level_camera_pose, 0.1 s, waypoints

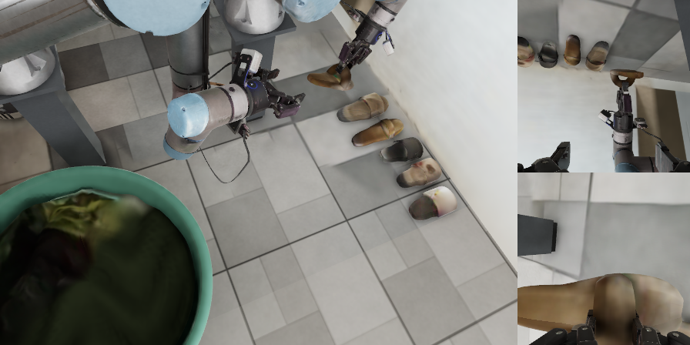R 339 839 803, -38 87 -33, 75 49 44, 36. L 119 635 552, 73 34 59, -63 0 78, 87. Camera 1003, 6 90 44, 100 -7 0
R585710451462587467575549544036 L530659388573534559437500578087

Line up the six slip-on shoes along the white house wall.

R603719467491600496591510540000 L525656386570534563434497575088
